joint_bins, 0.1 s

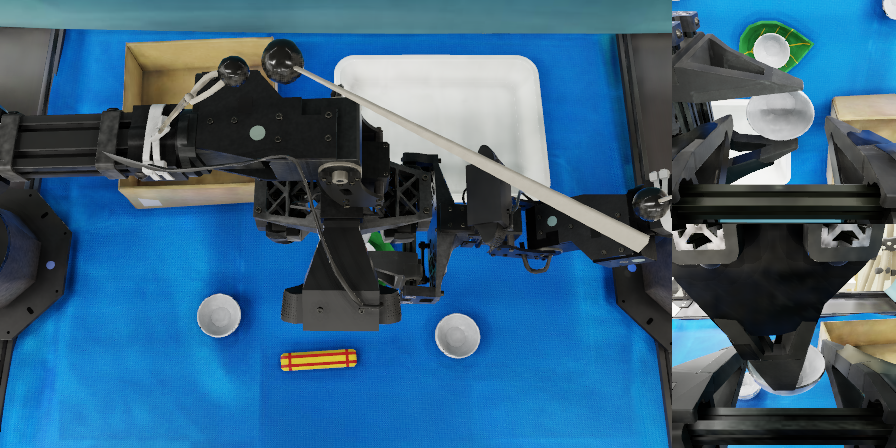R joints 0 2 49 0 -49 1, 4 0 206, 2 100 -2, 100 -2 -2, 53. L joints 0 20 -26 0 94 90, 0 -2 227, 0 -2 -100, -1 100 -2, 69. Camera -167 5 798, 28 0 -96, 2 -100 0

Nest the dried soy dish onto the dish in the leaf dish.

128 128 128 128 128 128 44 128 128 128 128 128 128 255
